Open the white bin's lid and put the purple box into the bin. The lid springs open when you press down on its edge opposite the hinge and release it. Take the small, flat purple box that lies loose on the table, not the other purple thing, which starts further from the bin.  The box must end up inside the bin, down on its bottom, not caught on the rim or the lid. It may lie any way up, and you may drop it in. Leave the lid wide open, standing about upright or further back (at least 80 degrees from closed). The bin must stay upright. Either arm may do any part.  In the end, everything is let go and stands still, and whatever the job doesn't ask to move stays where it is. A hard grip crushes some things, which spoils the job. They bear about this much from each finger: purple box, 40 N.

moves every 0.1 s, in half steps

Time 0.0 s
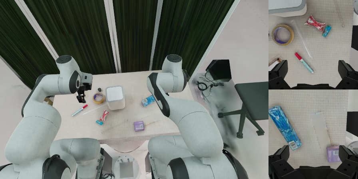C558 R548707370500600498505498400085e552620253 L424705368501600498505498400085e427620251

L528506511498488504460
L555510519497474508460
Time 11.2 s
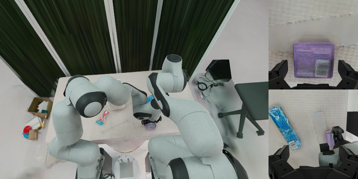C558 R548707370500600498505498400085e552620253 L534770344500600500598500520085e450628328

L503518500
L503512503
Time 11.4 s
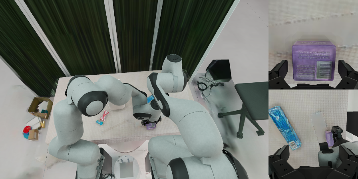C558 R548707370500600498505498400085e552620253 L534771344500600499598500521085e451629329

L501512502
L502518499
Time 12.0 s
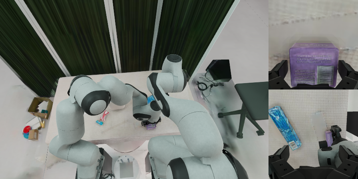C558 R548707370500600498505498400085e552620253 L534775344500600499598500521085e454631330

hold
hold
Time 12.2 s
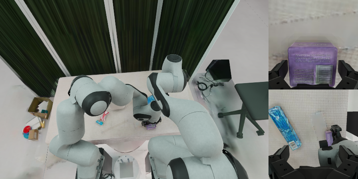C558 R548707370500600498505498400085e552620253 L534775344500600500598500521085e454631330

hold
hold
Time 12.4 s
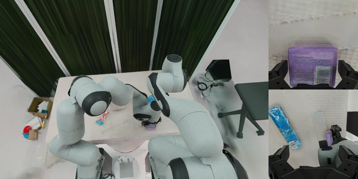C558 R548707370500600498505498400085e552620253 L534775344500600500598500521085e454631330

hold
hold
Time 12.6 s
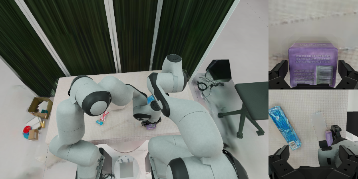C558 R548707370500600498505498400085e552620253 L534775344500600499598500521085e454631330

L498500501500500500482
L500502500500500500482
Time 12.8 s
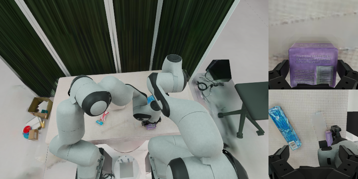C558 R548707370500600498505498400085e552620253 L534775344500600500598500521076e454631329

L500500500500500500485
L502498499500500500494
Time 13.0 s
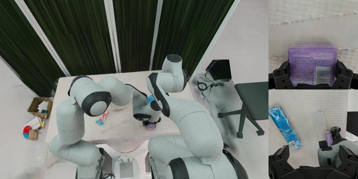C558 R548707370500600498505498400085e552620253 L534775344500600500598500520066e454631329

hold
L500498500
L498470501
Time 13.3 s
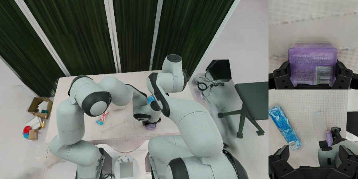C558 R548707370500600498505498400085e552620253 L534774344500600499598500521066e453630329

L497442500
L471414506e457440421
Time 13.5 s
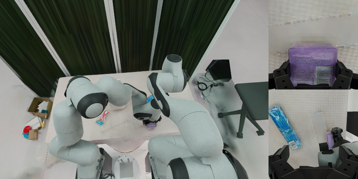C558 R548707370500600498505498400085e552620253 L533767344500600500598500521066e450626324

L449408504e453434393
L429414506
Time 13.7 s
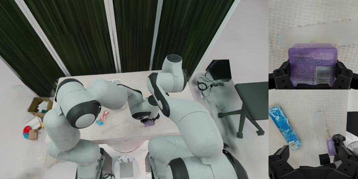C558 R548707370500600498505498400085e552620253 L528758345500600500598500521066e446619312

L427422507
L456454504
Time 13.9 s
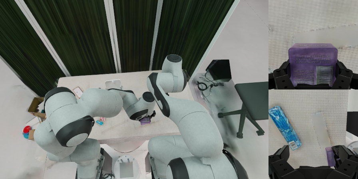C558 R548707370500600498505498400085e552620253 L520751346500600500598500521066e444615298

L487484498
L508504494
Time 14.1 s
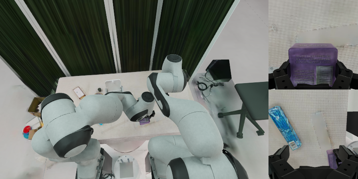C558 R548707370500600498505498400085e552620253 L520750345500600500598500520066e444614293

L501504504
L500498506
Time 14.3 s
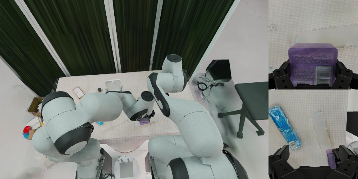C558 R548707370500600498505498400085e552620253 L520750346500600499598500521066e444615295

hold
hold
hold
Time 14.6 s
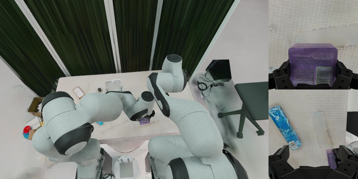C558 R548707370500600498505498400085e552620253 L520750346500600499598500520066e444615295

hold
L471470512
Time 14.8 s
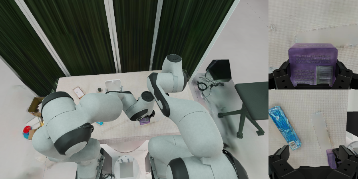C558 R548707370500600498505498400085e552620253 L519749346500600499598500521066e444614292

L442442521500502500500
L421420525
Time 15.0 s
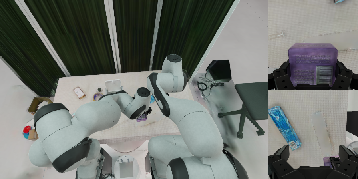C558 R548707370500600498505498400085e552620253 L512742350500600500598500520066e443614279

L425424514
L426434524497504497500
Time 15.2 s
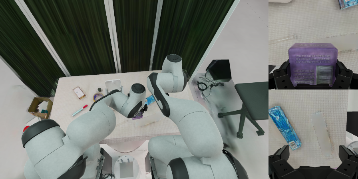C558 R548707370500600498505498400085e552620253 L504734351500600500598500519066e441616268

L421434534
L434450533
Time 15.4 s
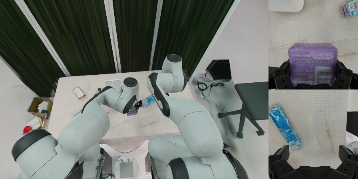C558 R548707370500600498505498400085e552620253 L496727356501600500598499519066e439616262

L448466531
L452476536498502501500
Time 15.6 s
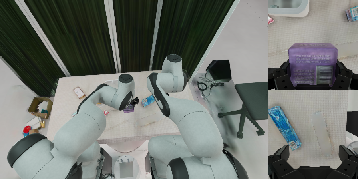C558 R548707370500600498505498400085e552620253 L491724359501600500598499518066e438617261

L468482524
L471484530
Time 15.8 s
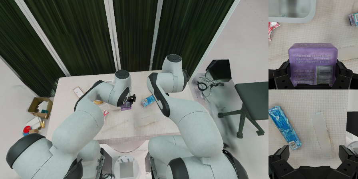C558 R548707370500600498505498400085e552620253 L487722362500600500598500518066e438617262

L467488539500504500500
L449488554
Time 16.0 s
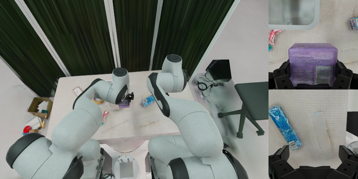C558 R548707370500600498505498400085e552620253 L483721367500600500599500517066e438616263

L469494534
L478498532
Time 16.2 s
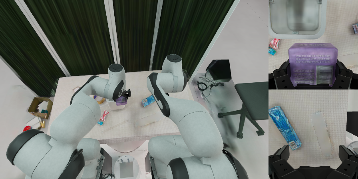C558 R548707370500600498505498400085e552620253 L480720370500600500599500517066e438615266

L474498543
L458500565
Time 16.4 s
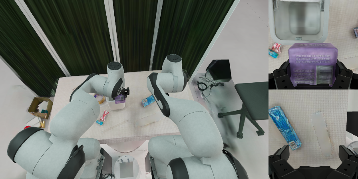C558 R548707370500600498505498400085e552620253 L476720375500600500599500517066e438615269

L473504542
L480508535
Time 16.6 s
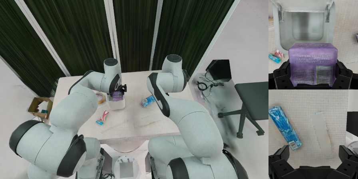C558 R548707370500600498505498400085e552620253 L473720380500600499599500517066e438614274

L479508537502504499500
L469512547
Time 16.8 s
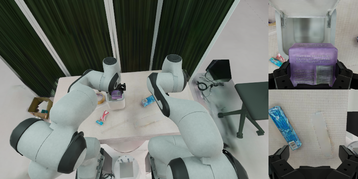C558 R548707370500600498505498400085e552620253 L470721384500600500599500516066e438613277

L474514541
L490508522
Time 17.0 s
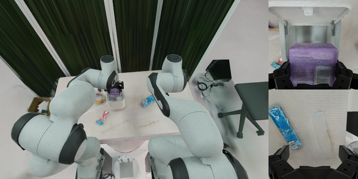C558 R548707370500600498505498400085e552620253 L468722387501600500599499515066e437613281

L496510511
L494520508
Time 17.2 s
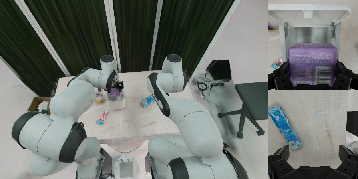C558 R548707370500600498505498400085e552620253 L468723388501600500599499515066e437613282

L493524511
L495520510
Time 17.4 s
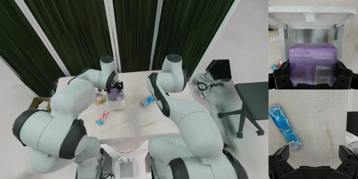C558 R548707370500600498505498400085e552620253 L467726389501600500599499515066e437613284

L497514508
L495512507
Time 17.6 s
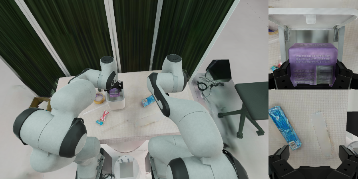C558 R548707370500600498505498400085e552620253 L467726389501600500599499515066e437613286

L495516507
L495516507
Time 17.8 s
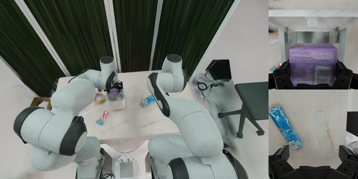C558 R548707370500600498505498400085e552620253 L466728390501600500599499515066e436613287

L498510504
L500504503
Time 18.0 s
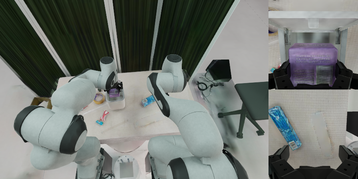C558 R548707370500600498505498400085e552620253 L466729390501600500599499515066e436613288

hold
hold
L501524502
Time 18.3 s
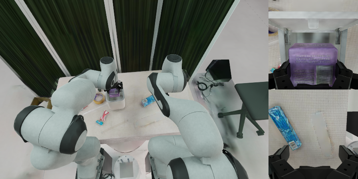C558 R548707370500600498505498400085e552620253 L466729390501600500599499515066e436613288

L500546500
L500550500
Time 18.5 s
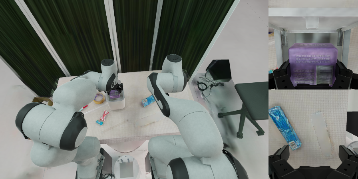C558 R548707370500600498505498400085e552620253 L466734390501600499599499515066e436613291

L497532503
L500508503
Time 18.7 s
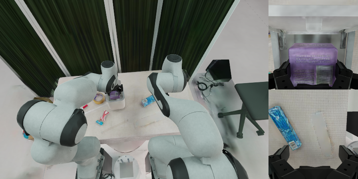C558 R548707370500600498505498400085e552620253 L466737390501600500599499515066e436613293

hold
L500502500500500500519
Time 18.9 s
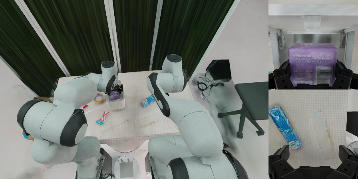C558 R548707370500600498505498400085e552620253 L466737390501600500599499515068e436613293

L498500501500500500519
L498496501500500500515
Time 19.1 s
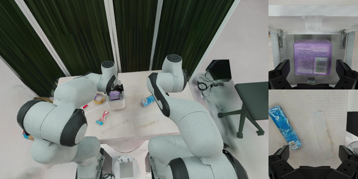C558 R548707370500600498505498400085e552620253 L466737391501600500599499515081e436613293

L500494500500500500507
L499462498
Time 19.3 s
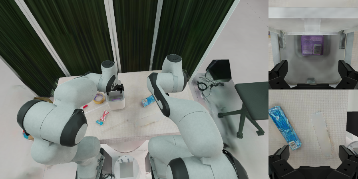C558 R548707370500600498505498400085e552620253 L466736391501600500599499515085e436613292

L497432497
L500400497
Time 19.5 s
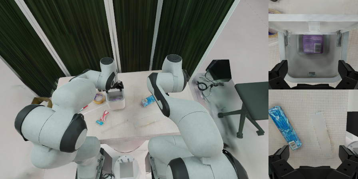C558 R548707370500600498505498400085e552620253 L466727391500600501599499515085e436613287

L503396495
L502410496
